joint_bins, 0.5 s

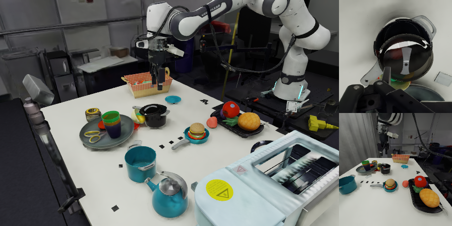R joints -14 44 -11 -70 12 117 -10, 721 -259 205, 8 3 -100, 28 96 5, 82. Camera 1254 546 622, -52 -69 -50, -80 60 -1

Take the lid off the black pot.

127 134 127 137 129 126 127 237
